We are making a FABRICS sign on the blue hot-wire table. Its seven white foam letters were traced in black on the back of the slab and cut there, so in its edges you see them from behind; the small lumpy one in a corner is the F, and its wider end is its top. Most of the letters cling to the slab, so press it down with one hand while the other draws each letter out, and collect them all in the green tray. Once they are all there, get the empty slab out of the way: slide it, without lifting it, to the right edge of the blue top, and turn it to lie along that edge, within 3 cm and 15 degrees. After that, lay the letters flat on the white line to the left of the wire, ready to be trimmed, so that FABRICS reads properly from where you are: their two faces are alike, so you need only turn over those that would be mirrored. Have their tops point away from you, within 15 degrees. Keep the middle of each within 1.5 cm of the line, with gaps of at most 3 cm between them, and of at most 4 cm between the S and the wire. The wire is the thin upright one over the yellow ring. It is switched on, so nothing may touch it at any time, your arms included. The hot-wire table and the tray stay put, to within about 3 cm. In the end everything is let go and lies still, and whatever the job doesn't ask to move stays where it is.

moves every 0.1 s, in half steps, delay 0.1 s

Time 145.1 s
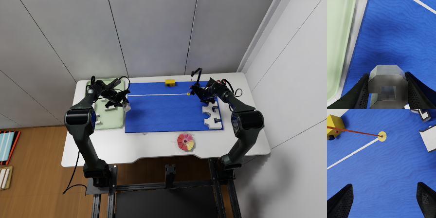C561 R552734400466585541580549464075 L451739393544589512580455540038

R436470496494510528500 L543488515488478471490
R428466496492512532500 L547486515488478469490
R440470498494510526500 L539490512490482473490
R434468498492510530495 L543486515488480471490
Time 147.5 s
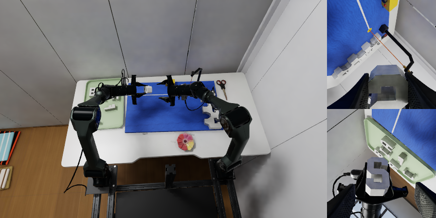C561 R500713397423552537511568427070 L483722406584541535500435576038

R474492498489504513500 L504514500494496498490
R476492501489504513500 L502516500494498498490
R480492503491504512500 L502516500494498500490
R486494503494502508500 L502516500
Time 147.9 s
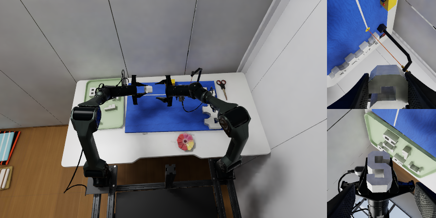C561 R497713397421549536505564424070 L483722406584540535499436576038

R490496501496500506500 L502512500
R492498504 L500508500
R494498502 L500504500
R494498502
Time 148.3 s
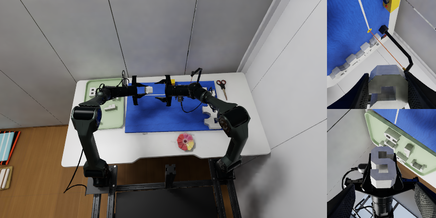C561 R497712397420548536503563423070 L483723406584541535499437578038

R494498502
R494498500
R496498500
R498498498
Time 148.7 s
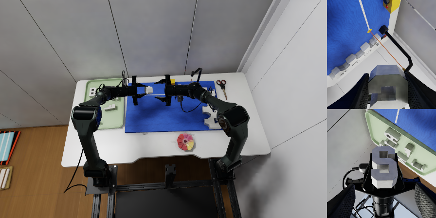C561 R496712397420548536503563423070 L483723406584541535498437578038

hold
hold
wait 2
R490508505502500502500
R477514509502498506500
